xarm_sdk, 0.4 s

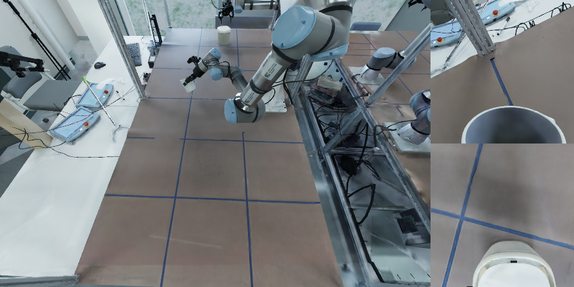R 332 -839 210, 0 0 -100, 97 25 0, 88. L 617 0 156, 69 2 -73, -31 -89 -33, 81. Camera 378 1118 1024, 2 -56 -83, -100 -3 0
right.set_servo_cartesian([331.7, -839.4, 210.3, -179.9, 0.0, 104.4])
right.set_gripper_position(850)
left.set_servo_cartesian([616.8, -0.1, 156.3, -155.8, -37.3, -34.6])
left.set_gripper_position(787)

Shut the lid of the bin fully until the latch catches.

right.set_servo_cartesian([331.4, -839.4, 210.1, -179.8, 0.0, 104.3])
right.set_gripper_position(846)
left.set_servo_cartesian([594.0, -4.9, 127.8, -174.4, -49.3, -9.5])
left.set_gripper_position(648)
